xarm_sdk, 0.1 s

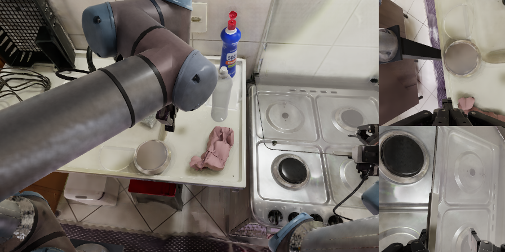R 423 -432 141, 51 4 -86, 86 7 51, 60. L 358 107 304, -37 6 -93, 92 -13 -37, 0. Camera 77 -1 835, 47 10 -88, 11 -99 -5
right.set_servo_cartesian([423.0, -431.6, 141.2, 149.4, -0.1, 94.5])
right.set_gripper_position(583)
left.set_servo_cartesian([358.5, 106.9, 303.9, -158.2, -0.2, 81.6])
left.set_gripper_position(0)

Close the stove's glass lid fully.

right.set_servo_cartesian([420.9, -431.7, 139.1, 149.1, 0.0, 94.4])
right.set_gripper_position(584)
left.set_servo_cartesian([358.5, 106.8, 303.9, -158.2, -0.2, 81.6])
